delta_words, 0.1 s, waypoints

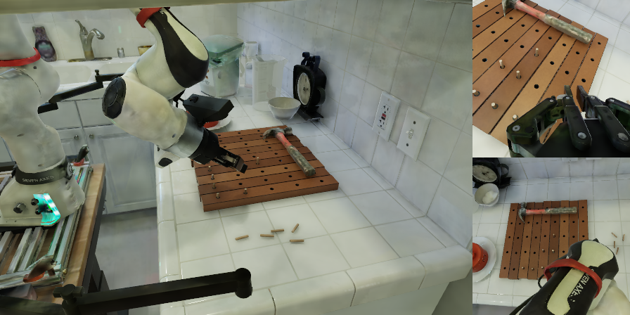R 8 409 631, 62 67 41, 66 -16 -73, 15. Camera 500, 0 52 86, 100 0 0

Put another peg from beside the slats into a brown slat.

R right 13 down 3 near 71 tipaway 6 cw 22 tipright 1 close 1
